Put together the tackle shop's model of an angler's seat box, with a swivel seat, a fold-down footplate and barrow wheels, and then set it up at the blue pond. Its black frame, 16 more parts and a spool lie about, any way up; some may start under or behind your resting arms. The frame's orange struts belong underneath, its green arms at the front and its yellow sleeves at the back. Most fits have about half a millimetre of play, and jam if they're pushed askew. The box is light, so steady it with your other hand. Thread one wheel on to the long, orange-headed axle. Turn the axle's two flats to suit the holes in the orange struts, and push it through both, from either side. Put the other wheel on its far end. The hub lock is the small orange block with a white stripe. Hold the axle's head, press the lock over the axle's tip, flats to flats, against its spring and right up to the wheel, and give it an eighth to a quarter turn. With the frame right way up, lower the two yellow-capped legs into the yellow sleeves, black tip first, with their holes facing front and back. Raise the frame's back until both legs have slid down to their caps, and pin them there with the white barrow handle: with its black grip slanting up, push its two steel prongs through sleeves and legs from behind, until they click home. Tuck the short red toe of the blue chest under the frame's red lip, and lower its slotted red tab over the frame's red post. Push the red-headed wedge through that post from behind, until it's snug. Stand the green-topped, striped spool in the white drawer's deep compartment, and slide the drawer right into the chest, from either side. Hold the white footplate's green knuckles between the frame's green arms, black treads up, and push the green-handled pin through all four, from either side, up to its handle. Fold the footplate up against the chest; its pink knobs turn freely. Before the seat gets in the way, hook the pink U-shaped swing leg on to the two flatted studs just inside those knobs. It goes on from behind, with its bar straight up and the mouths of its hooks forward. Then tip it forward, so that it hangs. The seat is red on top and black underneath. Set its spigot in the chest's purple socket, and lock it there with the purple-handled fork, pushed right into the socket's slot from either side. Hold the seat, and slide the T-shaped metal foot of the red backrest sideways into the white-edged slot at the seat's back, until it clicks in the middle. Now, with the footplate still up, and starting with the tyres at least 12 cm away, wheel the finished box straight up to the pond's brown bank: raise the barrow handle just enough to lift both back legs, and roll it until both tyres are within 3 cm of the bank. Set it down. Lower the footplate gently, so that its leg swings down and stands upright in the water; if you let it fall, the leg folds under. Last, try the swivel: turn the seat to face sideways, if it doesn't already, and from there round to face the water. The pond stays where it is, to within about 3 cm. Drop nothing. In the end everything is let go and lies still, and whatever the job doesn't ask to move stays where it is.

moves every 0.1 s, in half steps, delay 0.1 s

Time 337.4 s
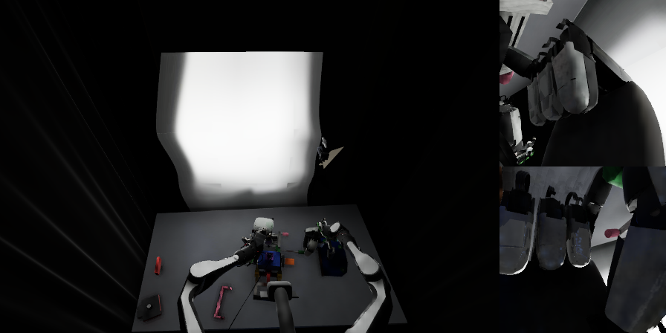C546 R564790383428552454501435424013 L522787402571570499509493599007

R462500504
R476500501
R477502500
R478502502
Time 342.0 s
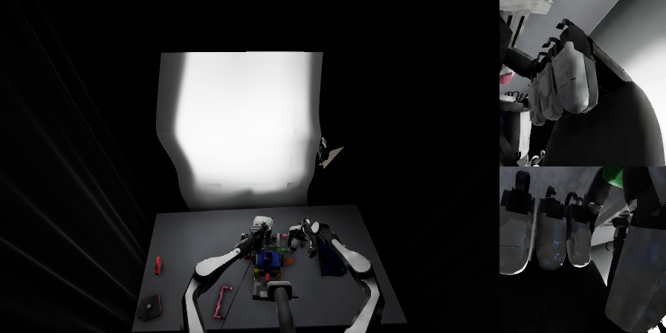C546 R545790386429553454501435424013 L520790403569571486509511599007

R477500500 L509498498
R479500499 L509498498
R479500499 L507498499
R479500499 L506498501
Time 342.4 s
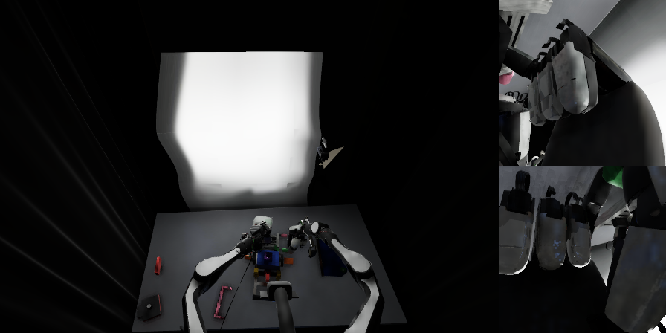C546 R545790386429553454501435424013 L520790403570570486509511599007

R479500499 L504498499
R480500498 L504498499
R483500498
R486498498
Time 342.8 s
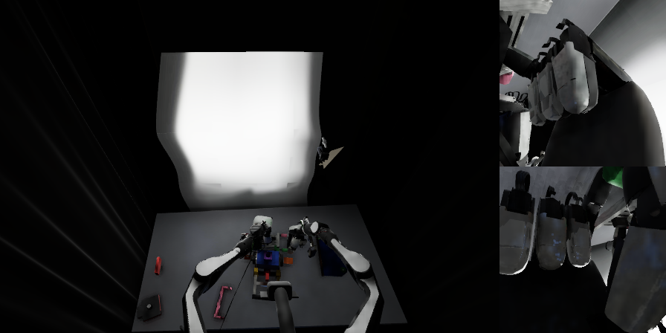C546 R545790386429553454501435424013 L520790403569571486509511599007

R488498497 L504498499
R490498497 L504498499
R492498496 L504500499
R493498498 L504500499
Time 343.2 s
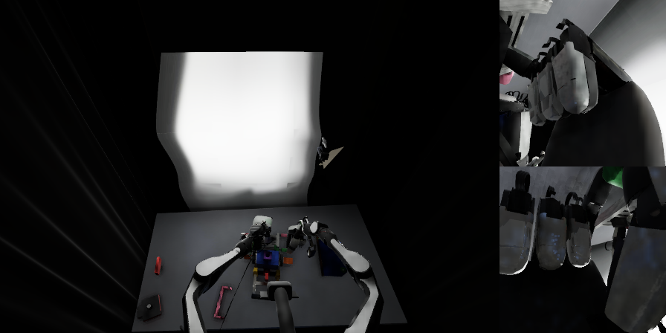C546 R544790386428553454501435424013 L520790403569571486509511599007

R493498498 L504500499
R495500497
R503500498
R514500499
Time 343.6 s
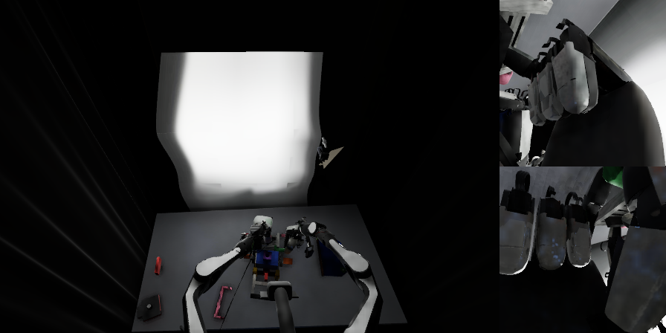C546 R541790386427551455502435424013 L520790403569571486509511599007

R513500500
R513500500
R513500500499500496520
R511500501500500497520
R508500501500500497515
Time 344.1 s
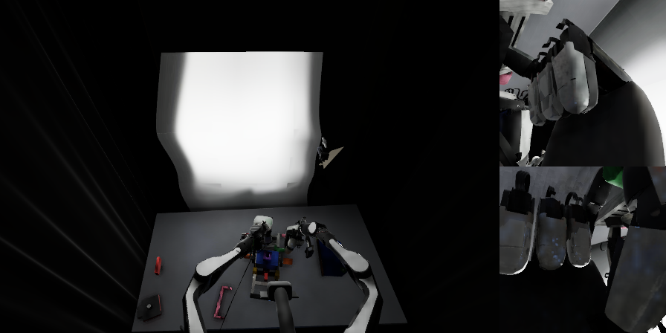C546 R541790386427551454502435424016 L521790403570570486509511599007

R514504504502500496509 L494500502
R516502508502500496507 L490500503
R515502506502502496506 L490500503
R511502504502502499505 L490500503
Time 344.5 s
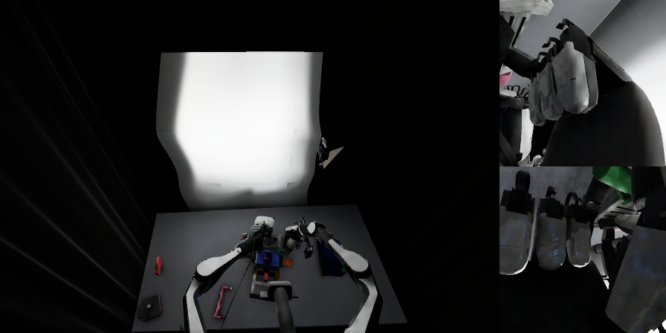C546 R540790385427550453503434425022 L522790403570570485510511599007

R508500504 L494500502
R505500503 L496500501
hold
hold
